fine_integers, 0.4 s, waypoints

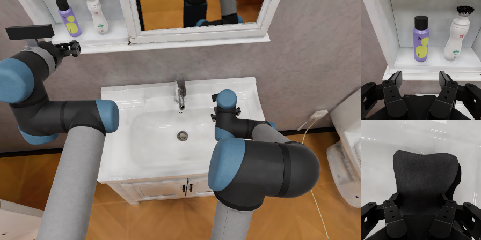R 667 -248 -12, 22 -18 -96, 8 -98 20, 58. L 682 321 498, 87 0 -50, 0 -100 0, 62. Camera 133 19 1005, 47 -4 -88, -9 -100 0
66651,-24789,-1190,29266,1565,3111,5799,68235,32079,49774,27199,9,15685,6152

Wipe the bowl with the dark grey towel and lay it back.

73726,-32758,710,29125,1678,3264,1845,68251,32137,49802,27178,-104,15684,6169
